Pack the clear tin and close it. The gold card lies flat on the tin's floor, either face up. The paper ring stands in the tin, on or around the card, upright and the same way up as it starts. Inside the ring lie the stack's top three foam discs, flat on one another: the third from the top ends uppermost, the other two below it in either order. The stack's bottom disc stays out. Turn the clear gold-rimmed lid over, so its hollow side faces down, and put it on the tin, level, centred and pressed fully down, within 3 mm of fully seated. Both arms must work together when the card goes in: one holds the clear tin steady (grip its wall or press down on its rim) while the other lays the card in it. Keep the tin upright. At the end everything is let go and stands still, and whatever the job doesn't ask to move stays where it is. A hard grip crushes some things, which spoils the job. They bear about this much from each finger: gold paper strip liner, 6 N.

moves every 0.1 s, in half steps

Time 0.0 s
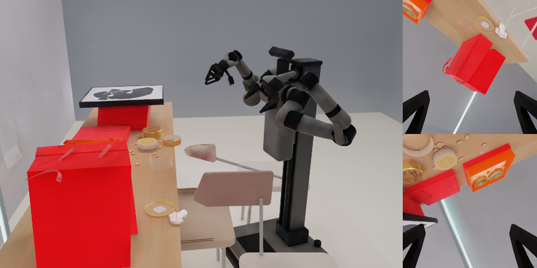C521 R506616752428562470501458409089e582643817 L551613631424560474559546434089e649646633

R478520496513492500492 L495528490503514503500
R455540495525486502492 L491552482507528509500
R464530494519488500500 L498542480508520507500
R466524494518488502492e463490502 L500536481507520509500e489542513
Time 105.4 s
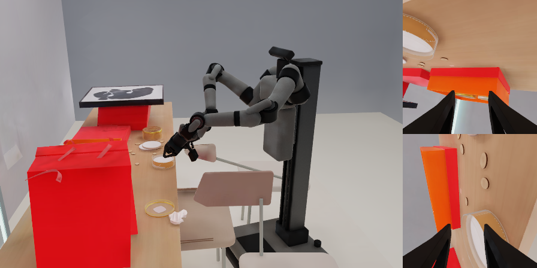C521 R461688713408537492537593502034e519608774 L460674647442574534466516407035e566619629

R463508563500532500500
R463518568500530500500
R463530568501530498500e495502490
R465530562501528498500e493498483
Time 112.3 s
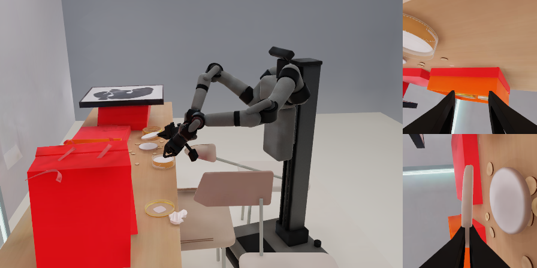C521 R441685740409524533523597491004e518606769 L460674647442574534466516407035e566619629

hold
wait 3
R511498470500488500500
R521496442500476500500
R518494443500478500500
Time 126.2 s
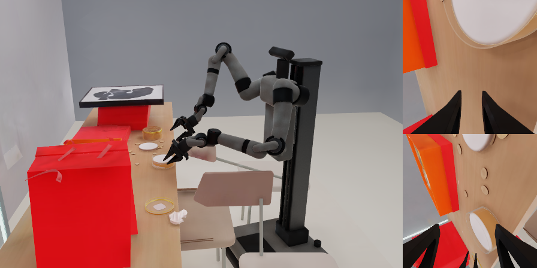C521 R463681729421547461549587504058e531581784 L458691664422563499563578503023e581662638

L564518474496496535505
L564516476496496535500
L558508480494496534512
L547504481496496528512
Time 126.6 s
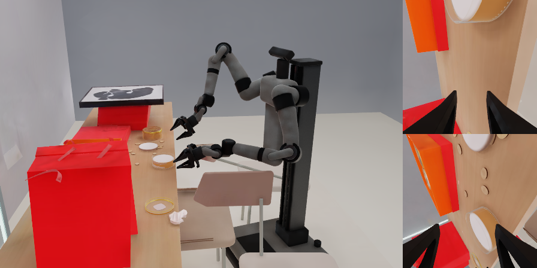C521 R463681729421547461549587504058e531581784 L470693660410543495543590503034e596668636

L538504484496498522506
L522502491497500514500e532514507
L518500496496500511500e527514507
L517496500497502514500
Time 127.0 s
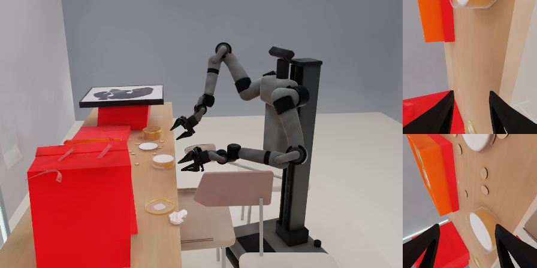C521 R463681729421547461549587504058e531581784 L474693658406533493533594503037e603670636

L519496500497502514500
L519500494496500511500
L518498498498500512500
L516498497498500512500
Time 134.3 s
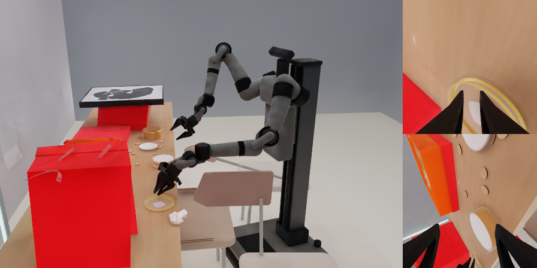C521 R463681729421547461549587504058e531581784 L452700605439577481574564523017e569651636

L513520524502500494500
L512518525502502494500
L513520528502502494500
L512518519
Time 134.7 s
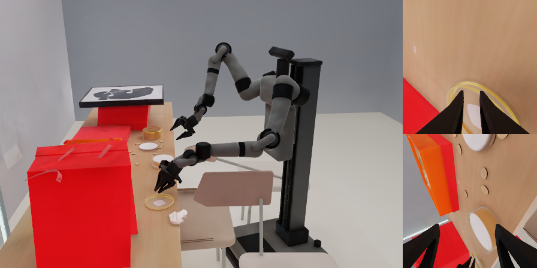C521 R463681729421547461549587504058e531581784 L452700609439577482574564523017e571653636

L512518513502500494500
L514520515
L512520519
L512520521502502494500
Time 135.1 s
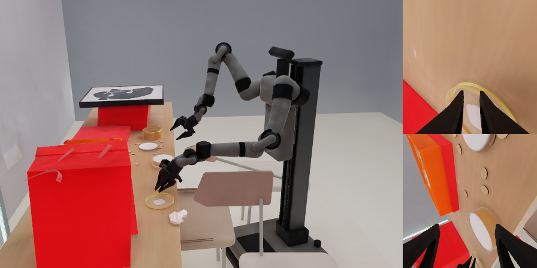C521 R463681729421547461549587504058e531581784 L453700611439577482574563523017e571654636

L512518519502502494500
L511518517502502494500
L511520510
L511518506
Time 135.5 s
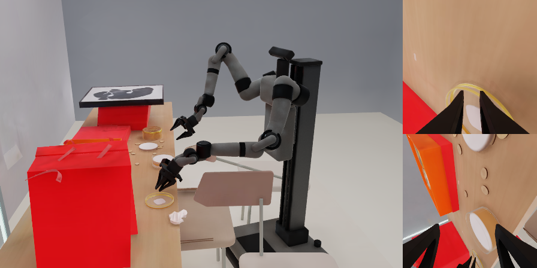C521 R463681729421547461549587504058e531581784 L453700613439577483574563522017e572654636

L511518506
L511518506
L509516505
L508514503
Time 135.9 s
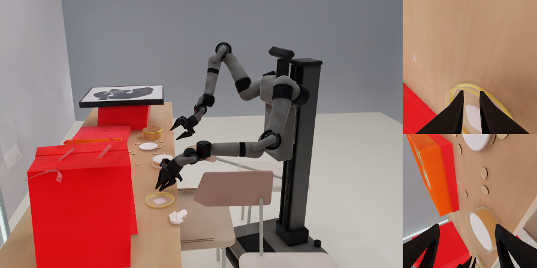C521 R463681729421547461549587504058e531581784 L453700613439578483575563522017e572654636

L508512503
L508512503
L506512502
L506512502
L506512502
L504494499
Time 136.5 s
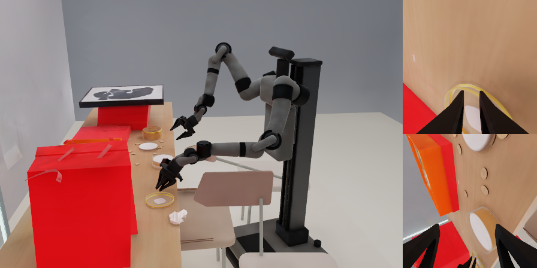C521 R463681729421547461549587504058e531581784 L453700614440578483575562522016e572654636

L504476499
L503468492499500502508
L496464486497500508508
L491468488524464515500
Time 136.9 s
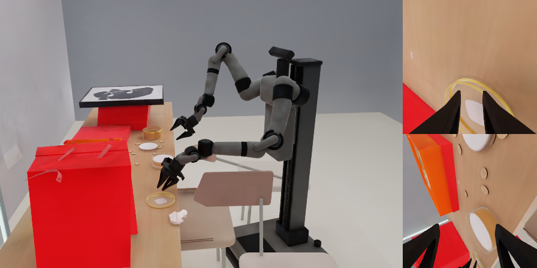C521 R463681729421547461549587504058e531581784 L456698612442579482574561527023e573655636

L490474492554428521500
L489482507565418525500
L484482522565420527500
L483480513563418526500
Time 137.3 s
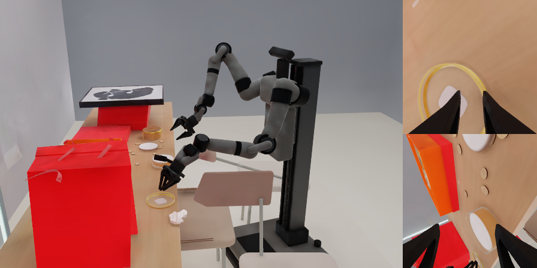C521 R463681729421547461549587504058e531581784 L457698611442580482532543585023e567661648

L483478507563418526500
L483480507563418524500
L484480509563418524500
L481474512535454516500
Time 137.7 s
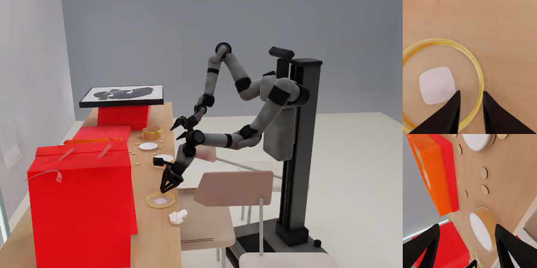C521 R463681729421547461549587504058e531581784 L457699611441579482474503597023e555658664

L478468515508488507500
L486476504
L496484492
L497484490
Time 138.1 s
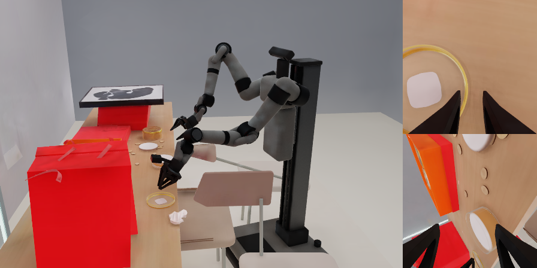C521 R463681729421547461549587504058e531581784 L455697614441579483473500596023e552656667

L498484489
L497486490
L498492495
hold
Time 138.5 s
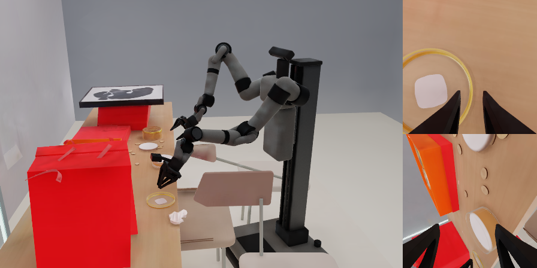C521 R463681729421547461549587504058e531581784 L454696612440578482472501596023e552655667

hold
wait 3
L496512499499500502495
L492524499499500502495
L493530502500502500495
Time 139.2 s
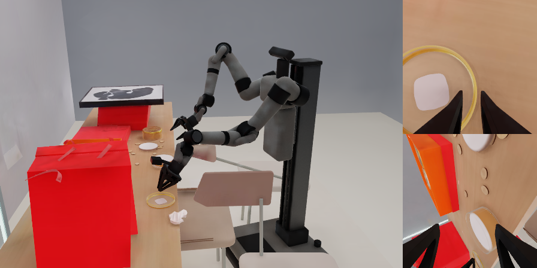C521 R463681729421547461549587504058e531581784 L455700611441578481471501596018e552655666

L492514506
L489504500
L489504496
L491510501
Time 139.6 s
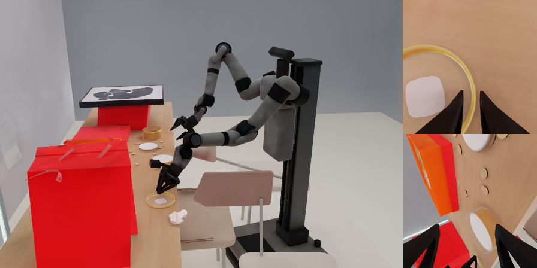C521 R463681729421547461549587504058e531581784 L453702611441578482472501596017e551653666

L493506502
L494502500
L494500500
L494500500499500502495
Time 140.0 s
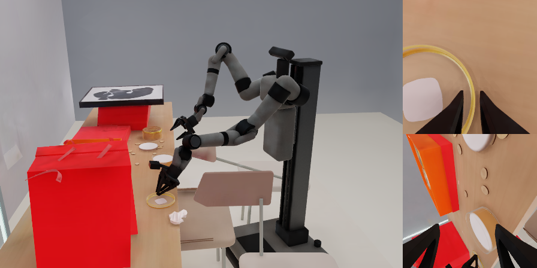C521 R463681729421547461549587504058e531581784 L453704611441578482472501596016e551652665

L496498501499500502495
L497498501500500500495
L497498503500500500495
L497496503499500502495
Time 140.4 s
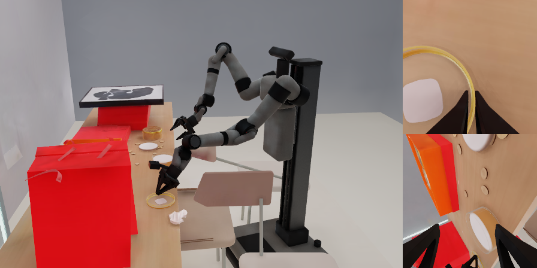C521 R463681729421547461549587504058e531581784 L452703611440578482471501596005e550651665

L497498501502500501495
hold
hold
hold
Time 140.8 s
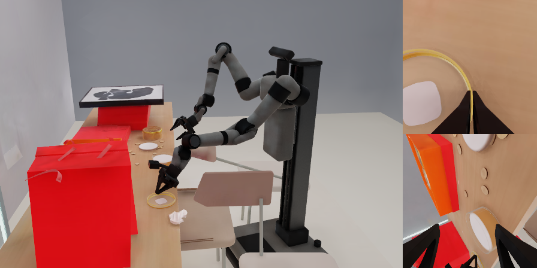C521 R463681729421547461549587504058e531581784 L452703611440578482471500596002e550651665

hold
L500496500500500500507
L500492500
L500494500
L503496499
hold
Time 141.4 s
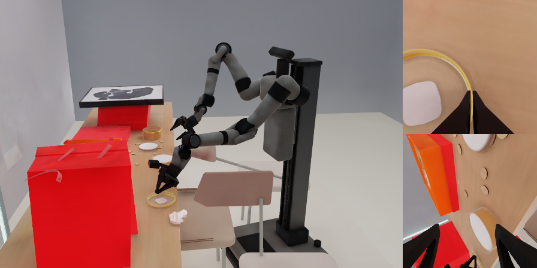C521 R463681729421547461549587504058e531581784 L452702611440578482471500596002e550651665

hold
L501502504
L501502504
hold
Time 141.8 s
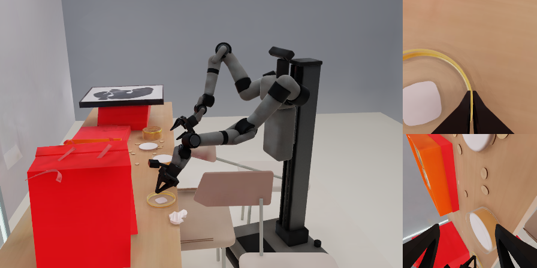C521 R463681729421547461549587504058e531581784 L452702611440578482471500596002e550651666

hold
hold
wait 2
L503494529500504500500
L507490560500508500500
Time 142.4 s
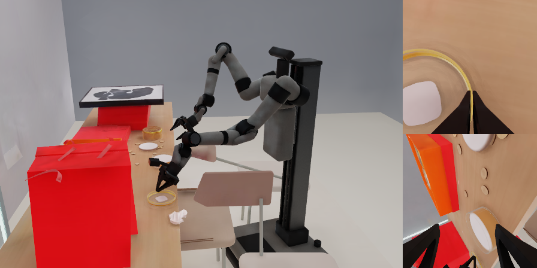C521 R463681729421547461549587504058e531581784 L452700615440578482473501596002e551654667

L506498555500506500500
L511512555502506501500
L515510560500508500500
L515510567501508498500
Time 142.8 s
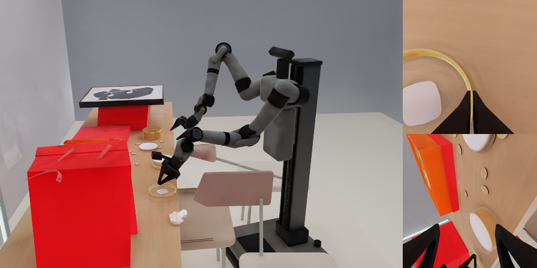C521 R463681729421547461549587504058e531581784 L453700628438578486479501598002e555662673

L512510570501508498500
L510504569500508500500
L512504568502508501500
L513506566503508499500
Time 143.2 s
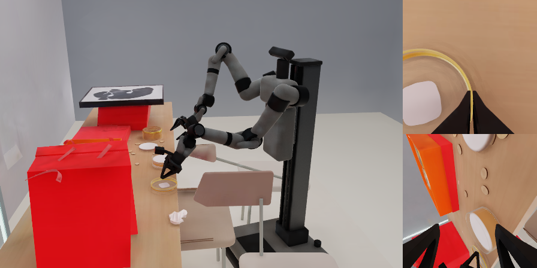C521 R463681729421547461549587504058e531581784 L455700643438578491486500599002e560667678

L513508566501508498500
L510504567500508500500
L510502563500506500500
L511504553500506500500
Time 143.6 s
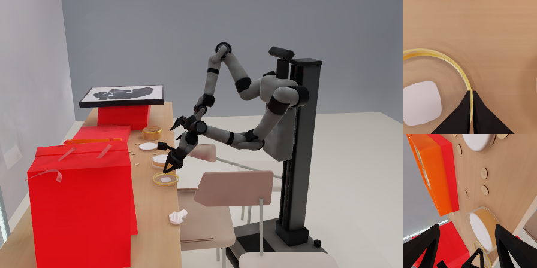C521 R463681729421547461549587504058e531581784 L457701658437578497494499600002e563670683

L509502541
L506502530498502499500
L505500523
L505500517
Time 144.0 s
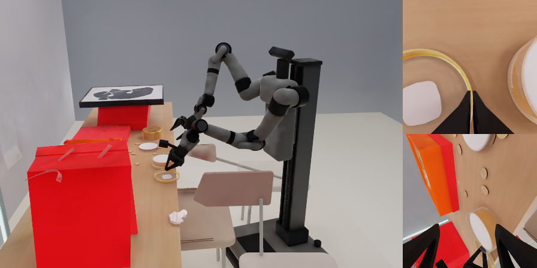C521 R463681729421547461549587504058e531581784 L458701666437578499497499600002e565672685

L504504512
L503506510
L502504507
L501502509
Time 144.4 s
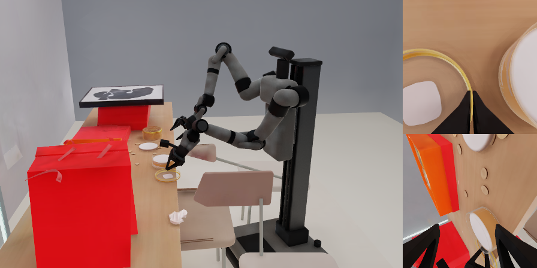C521 R463681729421547461549587504058e531581784 L458702669438578499497499600002e565672687

L502502507
L502506501
L499508496
L500506494497498501514
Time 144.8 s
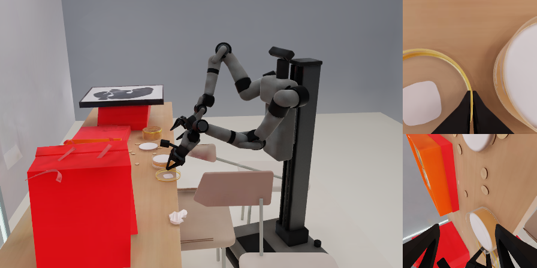C521 R463681729421547461549587504058e531581784 L458703670438578499497499600005e566673688

L500502494497498501514
L500502494497498501509
L498500493
L498500493
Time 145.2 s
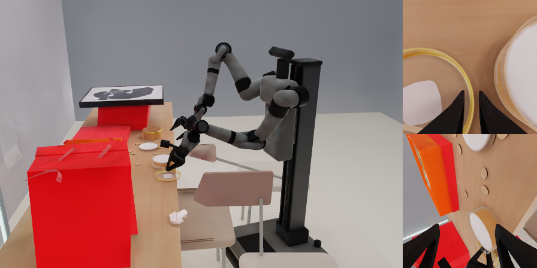C521 R463681729421547461549587504058e531581784 L458703670437578498496499600015e566673688

L500500494
L499500496
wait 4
L504478499
L509454499
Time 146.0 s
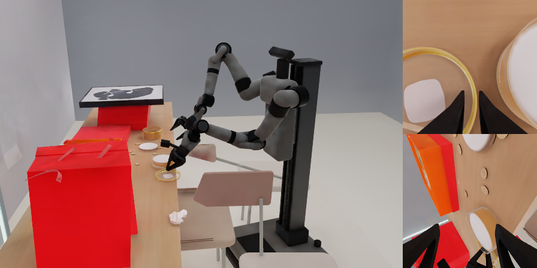C521 R463681729421547461549587504058e531581784 L459701669437578497495500600015e567673688

L511458498486510504513
L511474493473518510513
L519498488468520508507
L522504486468520506500
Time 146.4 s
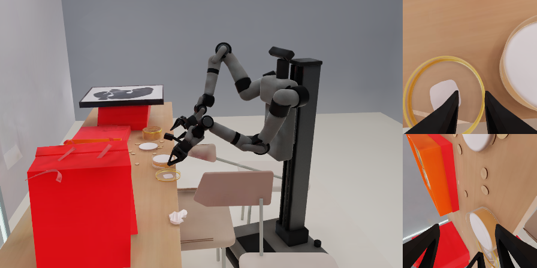C521 R463681729421547462549587504058e531581784 L461695667432573490504518598027e571676681

L520498492470520508500
L519494490469520510500
L520498490468520508500
L520500490468520506500
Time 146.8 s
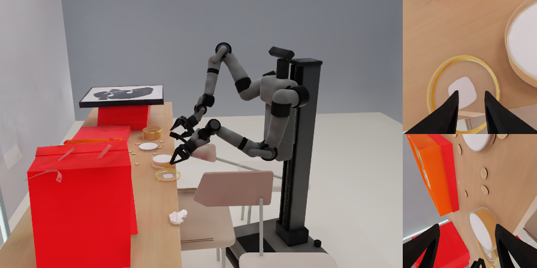C521 R463681729421547462549587504058e531581784 L464693664425564484515540590027e580680672

L518498491468520508500
L519496490468520508500
L520498490468520508500
L521496488468520508500
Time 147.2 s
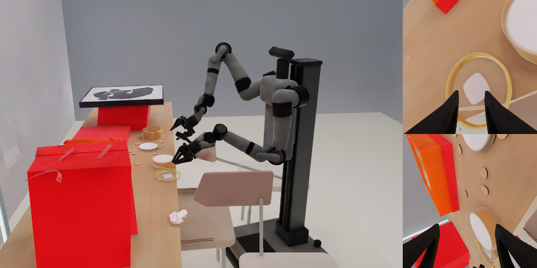C521 R463681729421547462549587504058e531581784 L467691662418555481523561576027e587681663

L522502493468520508510
L522508493468518508510
L521512495468518508506
L521512495468520508500
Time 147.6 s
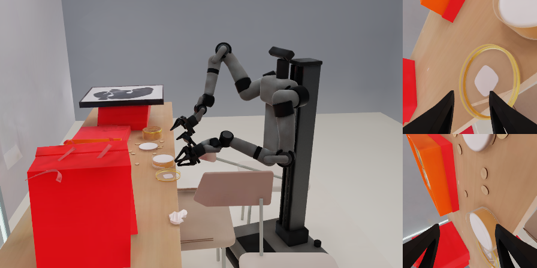C521 R463681729421547462549587504058e531581784 L470691660412544481527578556037e595681654

L523510495468520508500
L524510493468518508500
L523510495470520508500
L521510495470520508500
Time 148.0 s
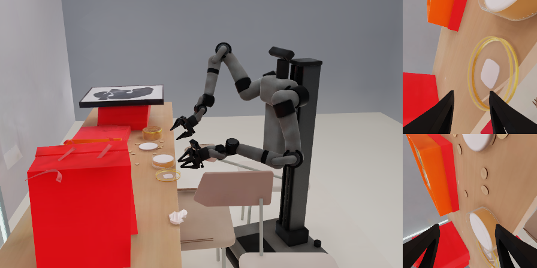C521 R463681729421547462549587504058e531581784 L474691659407533485527590533037e602678647

L515508495482510504500
L513508492482508502500
L513504494479512505500
L513508492479512505500e519490481
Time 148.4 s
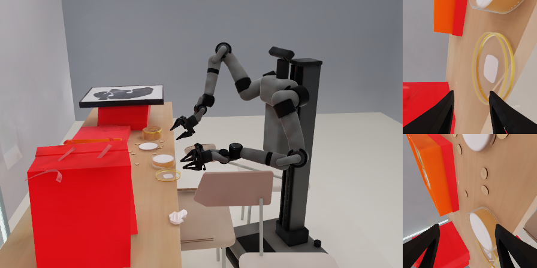C521 R463681729421547462549587504058e531581784 L477692659404527489525595518037e606676642

L513506492479510505500e517490483
L514508490477512505500
L514512490477512505500
L510510491487506502500
